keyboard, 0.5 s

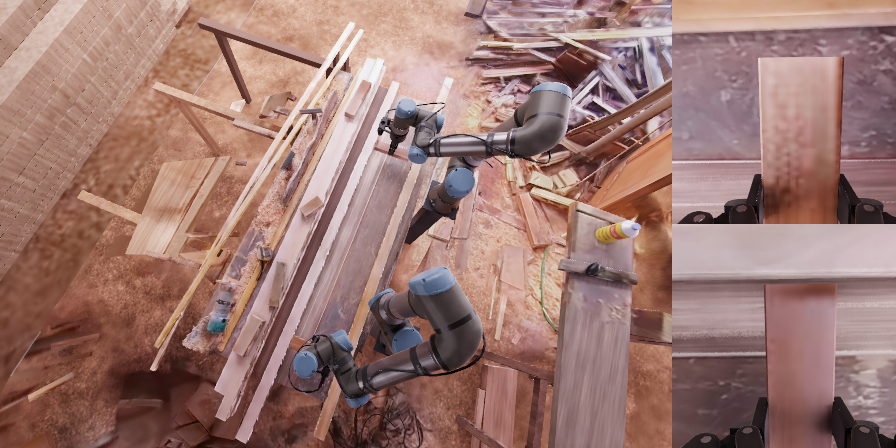R 278 1313 749, 0 100 0, 38 0 92, 45. L -99 1313 -161, 0 100 0, -39 0 -92, 49. Camera 1412, 0 96 27, 100 0 0

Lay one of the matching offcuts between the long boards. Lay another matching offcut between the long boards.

R> a3 f24 w1 x40 L> f26 w1 x41
